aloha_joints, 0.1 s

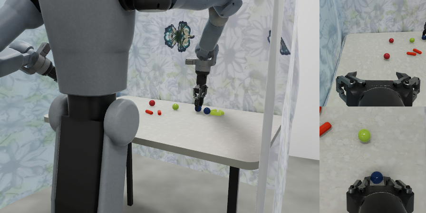R joints 32 69 -97 55 49 -28 -52, 613 -166 20, 2 8 -100, 98 -17 0, 34. L joints 108 -80 -73 -136 -14 35 45, 304 319 134, 78 -24 -57, -28 -96 2, 103. Camera -705 -553 350, 89 40 -23, 41 -91 0
[1.888, -1.401, -1.270, -2.375, -0.250, 0.610, 0.783, 1.00, 0.551, 1.205, -1.688, 0.953, 0.854, -0.490, -0.905, 0.33]

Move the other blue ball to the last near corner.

[1.888, -1.401, -1.270, -2.375, -0.250, 0.610, 0.783, 1.00, 0.564, 1.194, -1.684, 0.973, 0.849, -0.499, -0.909, 0.22]
